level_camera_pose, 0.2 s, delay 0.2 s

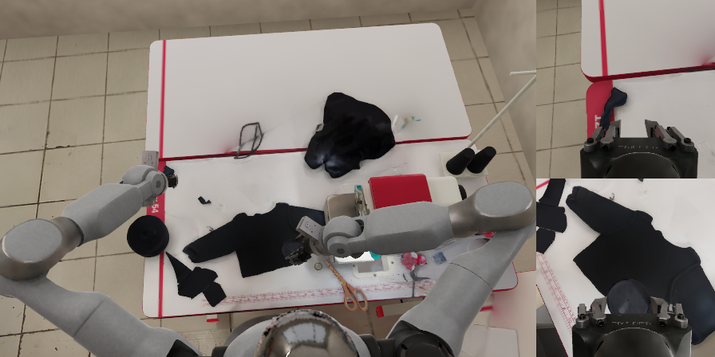R 59 1229 281, -37 92 12, 47 8 88, 65. L -339 1219 509, -2 90 43, 100 4 -2, 37. Camera 1326, -1 92 39, 100 1 0
R515807320463592512547508588065 L415805377498590543600504498037

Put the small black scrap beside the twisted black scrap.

R509811353467593516544500590024 L434816368478587545591501541038
